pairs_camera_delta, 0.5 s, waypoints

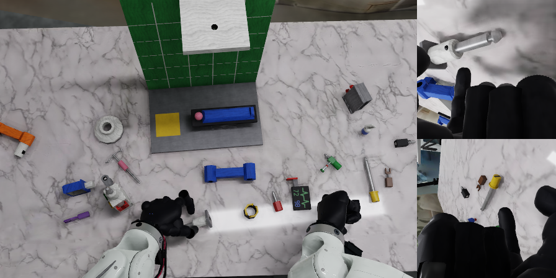R 322 186 1034, 50 38 78, -26 92 -29, 35, tips -20 -133 199, -8 -174 194, -30 -137 94, -13 -136 82, 2 -128 80. L -44 202 1073, 74 39 55, -18 -67 72, 40, tips -41 142 189, -28 183 185, -29 139 85, -18 136 76, 1 130 70. Camera 1124, 0 -29 -96

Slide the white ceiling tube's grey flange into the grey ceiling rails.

R: position x=+0 y=+0 z=+0 rotation rx=+0.0 ry=+0.0 rz=+0.0 grip=+4 thumb thumb_x=+1 thumb_y=+0 thumb_z=+0 index index_x=+0 index_y=+0 index_z=+0 | L: position x=+12 y=+3 z=+12 rotation rx=+0.0 ry=-0.5 rz=+0.0 grip=-2
